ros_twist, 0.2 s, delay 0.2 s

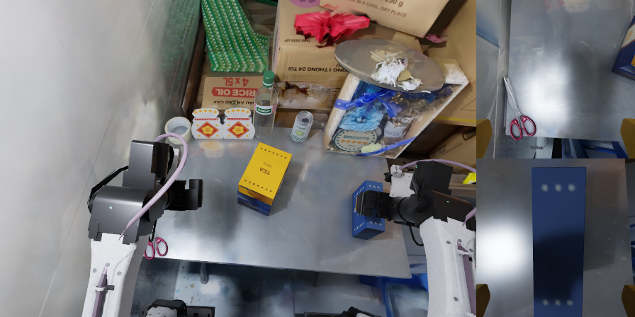R 296 -317 165, 33 -3 -94, -15 -99 -2, 94. L 278 221 287, 47 3 -88, 2 -100 -2, 93. Camera 53 52 866, 47 3 -88, 5 -100 -1

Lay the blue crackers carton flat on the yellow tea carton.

right_twist: {linear: {x: 0.000, y: 0.002, z: 0.002}, angular: {x: 0.00, y: 0.00, z: 0.00}}
right_gripper: {position: 0.094}
left_twist: {linear: {x: 0.000, y: 0.000, z: 0.000}, angular: {x: 0.00, y: 0.00, z: 0.00}}
left_gripper: {position: 0.094}
